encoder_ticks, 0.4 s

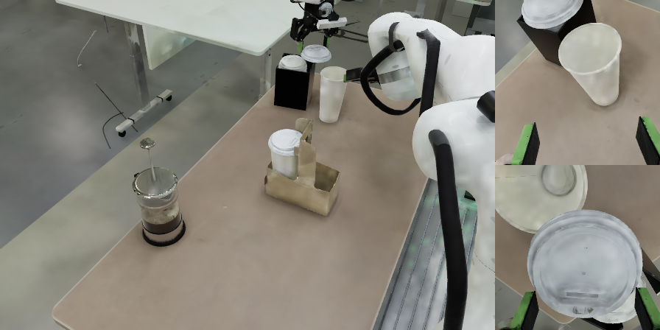R joints 26 10 -24 -97 4 106 -135, 612 -368 208, 0 0 -100, 65 76 0, 80. L joints -49 17 -11 -103 75 156 -67, 427 -252 212, 68 -45 -57, -66 -72 -22, 82. Camera 175 821 824, 37 -66 -66, -87 -49 0
2338,2157,1778,945,2097,3257,507,80,1494,2247,1927,881,2906,3824,1281,82

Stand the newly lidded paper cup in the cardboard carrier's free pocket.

2338,2158,1778,945,2097,3257,507,75,1388,2347,1975,961,3189,3691,895,82
